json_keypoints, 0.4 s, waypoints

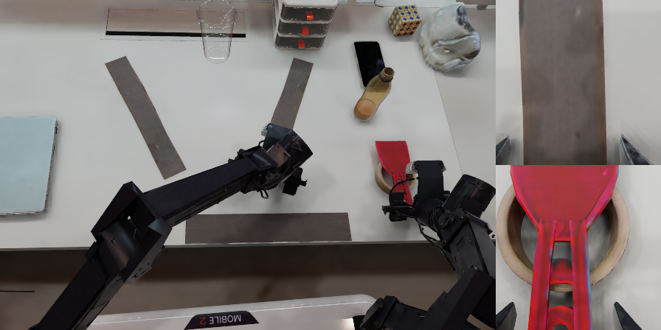R 268 -428 34, 58 -1 -81, -3 -100 -1, 61. L 356 -126 16, 42 -16 -89, -37 -93 -1, 75. Camera -3 10 859, 41 -10 -91, -8 -99 7
{"right": {"points": [198.1, -426.9, 131.5, 269.2, -387.6, 34.5, 267.1, -468.1, 33.7]}, "left": {"points": [305.5, -106.1, 123.0, 338.4, -169.5, 15.6, 373.6, -81.7, 16.2]}}

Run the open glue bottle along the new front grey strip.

{"right": {"points": [196.8, -422.1, 167.1, 274.7, -380.7, 76.1, 273.7, -462.5, 74.8]}, "left": {"points": [292.7, -88.5, 164.1, 322.0, -154.3, 56.8, 362.6, -67.2, 57.5]}}
